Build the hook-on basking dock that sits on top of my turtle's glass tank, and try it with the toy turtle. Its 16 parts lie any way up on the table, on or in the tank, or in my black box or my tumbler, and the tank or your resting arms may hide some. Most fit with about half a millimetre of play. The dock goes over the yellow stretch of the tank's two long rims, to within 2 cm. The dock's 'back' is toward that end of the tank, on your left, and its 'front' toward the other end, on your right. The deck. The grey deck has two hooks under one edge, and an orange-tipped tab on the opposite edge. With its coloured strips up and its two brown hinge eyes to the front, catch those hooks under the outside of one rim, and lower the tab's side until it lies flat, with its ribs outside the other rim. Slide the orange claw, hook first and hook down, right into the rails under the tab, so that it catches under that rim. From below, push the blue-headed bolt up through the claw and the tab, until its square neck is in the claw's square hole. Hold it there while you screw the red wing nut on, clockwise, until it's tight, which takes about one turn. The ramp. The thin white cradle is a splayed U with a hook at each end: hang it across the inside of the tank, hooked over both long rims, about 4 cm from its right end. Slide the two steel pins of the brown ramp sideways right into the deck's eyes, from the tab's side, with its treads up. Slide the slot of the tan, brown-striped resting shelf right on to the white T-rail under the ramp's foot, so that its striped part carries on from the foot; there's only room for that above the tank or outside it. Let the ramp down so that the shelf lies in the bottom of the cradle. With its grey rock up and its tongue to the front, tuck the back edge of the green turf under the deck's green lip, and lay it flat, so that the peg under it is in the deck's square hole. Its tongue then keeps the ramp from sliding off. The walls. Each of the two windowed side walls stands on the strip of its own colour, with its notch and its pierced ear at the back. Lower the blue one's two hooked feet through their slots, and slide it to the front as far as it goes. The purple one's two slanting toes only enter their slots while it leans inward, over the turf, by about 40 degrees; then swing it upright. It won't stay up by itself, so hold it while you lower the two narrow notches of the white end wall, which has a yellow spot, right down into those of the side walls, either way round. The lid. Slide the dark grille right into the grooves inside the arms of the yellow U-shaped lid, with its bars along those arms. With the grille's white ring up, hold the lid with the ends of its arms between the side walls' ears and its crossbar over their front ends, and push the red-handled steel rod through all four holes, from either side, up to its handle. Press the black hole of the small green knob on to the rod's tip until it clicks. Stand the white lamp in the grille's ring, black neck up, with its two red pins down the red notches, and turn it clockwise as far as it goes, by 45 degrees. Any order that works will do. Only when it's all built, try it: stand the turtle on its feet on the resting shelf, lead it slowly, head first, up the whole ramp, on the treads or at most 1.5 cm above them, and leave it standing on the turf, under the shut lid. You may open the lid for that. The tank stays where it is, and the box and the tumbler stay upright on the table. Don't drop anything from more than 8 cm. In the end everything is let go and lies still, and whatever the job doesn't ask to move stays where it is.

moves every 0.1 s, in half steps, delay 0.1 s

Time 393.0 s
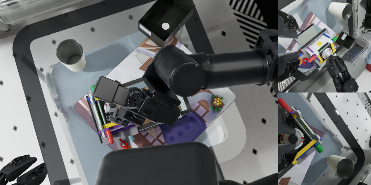C578 R481739290457588521541498591020e584681296 L436728252562553558578451461029e399632156

R501502498500528500490
R501502498500516500490
hold
hold
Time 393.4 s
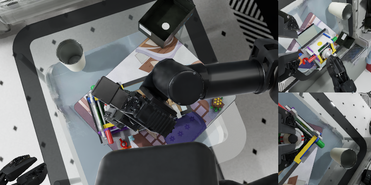C578 R481739290460588526552498586020e584685294 L436728252562553558578451461029e399632156

hold
R501502498498500499515
R501502498498500499515
R501500498500500500513
R498496499499500502506
